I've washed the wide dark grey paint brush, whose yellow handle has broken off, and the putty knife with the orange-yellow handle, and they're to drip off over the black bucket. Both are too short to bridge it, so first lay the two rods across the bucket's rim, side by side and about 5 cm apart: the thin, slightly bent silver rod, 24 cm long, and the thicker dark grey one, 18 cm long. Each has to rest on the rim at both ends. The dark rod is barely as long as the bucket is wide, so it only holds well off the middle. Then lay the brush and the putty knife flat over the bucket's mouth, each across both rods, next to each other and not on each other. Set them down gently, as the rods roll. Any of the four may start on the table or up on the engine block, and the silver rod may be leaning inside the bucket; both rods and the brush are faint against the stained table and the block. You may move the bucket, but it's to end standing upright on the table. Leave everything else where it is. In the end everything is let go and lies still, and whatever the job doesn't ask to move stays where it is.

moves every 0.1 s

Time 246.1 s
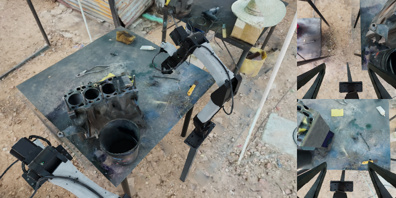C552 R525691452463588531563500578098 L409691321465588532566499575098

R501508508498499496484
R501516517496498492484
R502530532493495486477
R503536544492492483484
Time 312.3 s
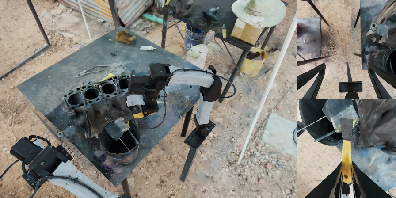C552 R493704385479598498476497597022 L409691321465588532566499575098

R458498441498471500490
R462506446498473500490
R474514457498479500490
R482518467497483499490
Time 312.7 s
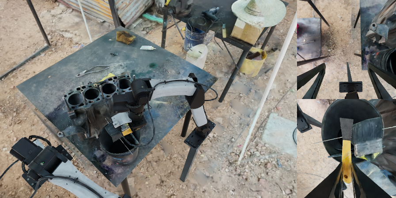C552 R480710370483598495453497588022 L409691321465588532566499575098

R490513478497489501490
R497513486497492501490
R502508490497495500490
R506501493497496499490
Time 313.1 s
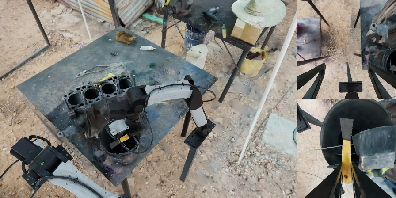C552 R478716367484599494449497586022 L409691321465588532566499575098

R504492493496496501490
R504492493496496501490
R504492493496497501490
R504492493496497501490
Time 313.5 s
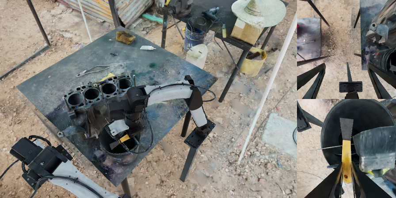C552 R478716367485599494448497585022 L409691321465588532566499575098

R504492494496497501490
R503492495497498502490
R502492497498499502490
R502493499
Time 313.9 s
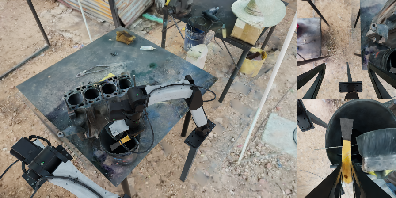C552 R478716365485598491446499584022 L409691321465588532566499575098

R501494500
R500496500
hold
hold
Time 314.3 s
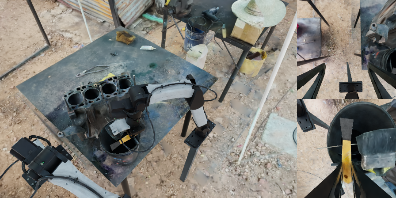C552 R479714365483598490446499584022 L409691321465588532566499575098

hold
R501503500
R503505500
R504505500
R504506501
R501507501
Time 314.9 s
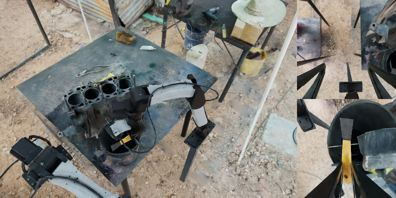C552 R479716365483598490446499584022 L409691321465588532566499575098

R501509501
R501510501
R502510502
R502509502
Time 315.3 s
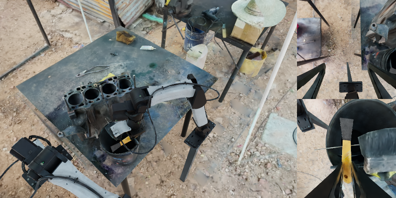C552 R479717365482598490446499584022 L409691321465588532566499575098

R500500500500500500490
hold
hold
hold
R499500500500500500514
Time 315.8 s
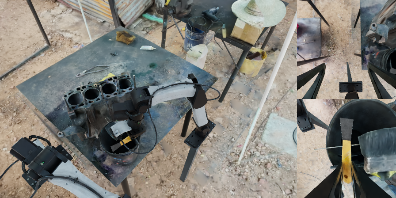C552 R479717365482598490446499584022 L409691321465588532566499575098

R499500500500500500513
R499500500500500500511
hold
hold
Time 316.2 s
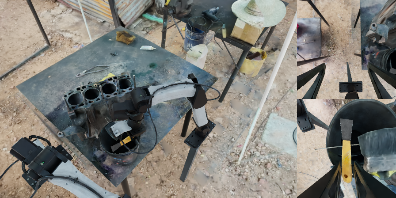C552 R479717365481598489446499584034 L409691321465588532566499575098

hold
R499494500
R499486500
R499477500500500501500
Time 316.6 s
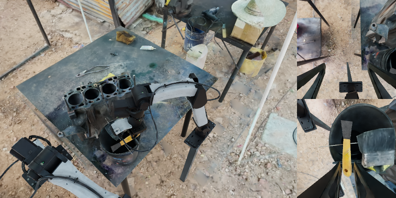C552 R480712365481597489446499584034 L409691321465588532566499575098

R500475501
R509474505499500503500
R515473508498500506500
R522473511498500507500
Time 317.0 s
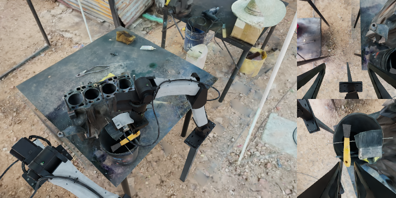C552 R482703366477596488446497584034 L409691321465588532566499575098

R527470513497500508500
R524478512498500505500
R518489510499500502500
R510501508
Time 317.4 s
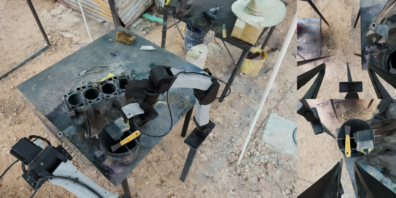C552 R489693368468593484445495583034 L409691321465588532566499575098

R506507506
R504508505
R504507505
R504506505
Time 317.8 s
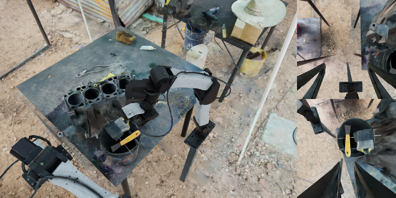C552 R489693368468594485445495583034 L409691321465588532566499575098

R504506505
R503504504
R502502503
R501500502
